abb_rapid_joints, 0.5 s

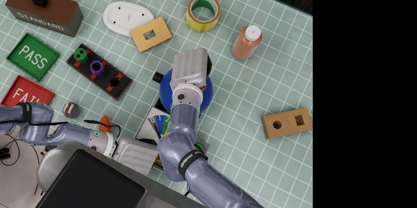R joints 96 -78 22 -84 35 48 -98, 500 18 207, 0 -1 -100, 87 50 -1, 25, tips -13 72 144, -28 112 142, -27 76 81, -46 83 80, -63 89 75. L joints -44 -84 -19 -95 134 19 19, 287 48 74, 1 0 -100, 7 -100 0, 15, tips 12 76 140, 28 108 138, 26 80 79, 43 81 74, 61 89 69. Camera 230 -36 1109, 19 10 -98, 47 -88 0
T_ROB_R: MoveAbsJ [96.3,-78.0,22.1,-84.3,35.1,48.2,-98.0], vmax, fine, tool0;
T_ROB_R: g_MoveTo 25.4;
T_ROB_R: Set_thumb [-12.6,72.4,144.5];
T_ROB_R: Set_index [-28.1,112.3,142.5];
T_ROB_R: Set_middle [-27.3,76.4,81.3];
T_ROB_R: Set_ring [-45.9,82.6,79.6];
T_ROB_R: Set_little [-63.5,88.9,74.8];
T_ROB_L: MoveAbsJ [-43.7,-84.5,-18.9,-95.4,134.5,18.8,19.3], vmax, fine, tool0;
T_ROB_L: g_MoveTo 15.4;
T_ROB_L: Set_thumb [12.3,76.2,139.8];
T_ROB_L: Set_index [27.7,108.5,137.7];
T_ROB_L: Set_middle [25.9,79.6,79.0];
T_ROB_L: Set_ring [43.2,81.5,74.2];
T_ROB_L: Set_little [61.1,89.0,69.1];

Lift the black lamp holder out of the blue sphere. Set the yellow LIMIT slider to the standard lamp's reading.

T_ROB_R: g_MoveTo 0.0;
T_ROB_R: Set_index [-28.1,112.1,142.4];
T_ROB_L: MoveAbsJ [-44.2,-87.1,-21.6,-96.1,133.4,14.7,20.6], vmax, fine, tool0;
T_ROB_L: g_MoveTo 0.0;
T_ROB_L: Set_index [27.7,108.2,137.5];
